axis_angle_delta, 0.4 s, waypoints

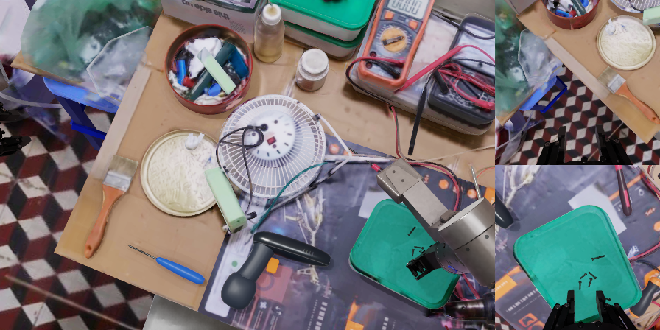R 306 -205 96, 1 1 -100, 79 -62 0, 27. L 291 441 173, 38 -37 -85, -71 -71 0, 37. Camera 132 26 1097, 22 7 -97, 31 -95 0

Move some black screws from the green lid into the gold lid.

right position: -0.1 -0.1 -2.4; rotation: -0.41 0.91 0.09 0.3; gripper: 2.7
left position: 0.0 0.0 0.0; rotation: 0.25 0.32 0.91 0.1; gripper: 3.8
